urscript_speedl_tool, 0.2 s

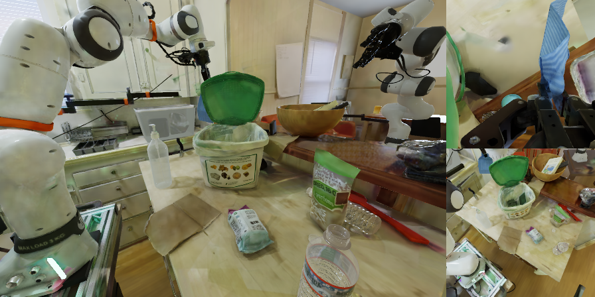R -71 -10 937, 20 98 6, 5 -7 100, 12. Camera 381, -1 34 94, 100 4 0

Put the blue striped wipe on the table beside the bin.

speedl(in_tool([0.014, 0.008, 0.107, 0.04, -0.01, 0.19]), a=5)
rq_move(254)
